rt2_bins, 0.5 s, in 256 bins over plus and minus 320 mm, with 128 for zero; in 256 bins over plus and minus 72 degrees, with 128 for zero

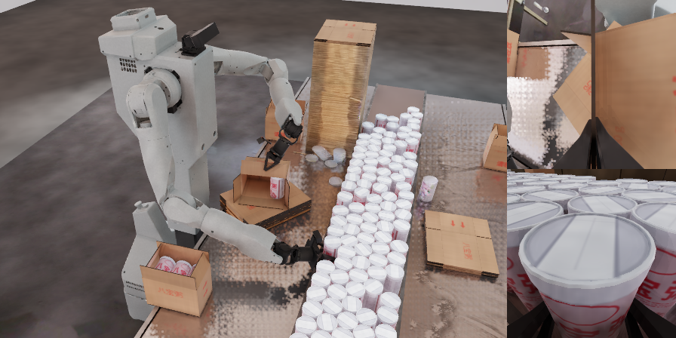R 735 -206 71, 80 55 -25, 56 -83 0, 62. L 378 56 229, -43 -45 -78, -15 89 -43, 3. Camera 889 -1514 1353, -28 78 -56, 94 34 0

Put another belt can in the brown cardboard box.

0 120 125 144 128 129 129 119 128 128 128 128 128 128 255
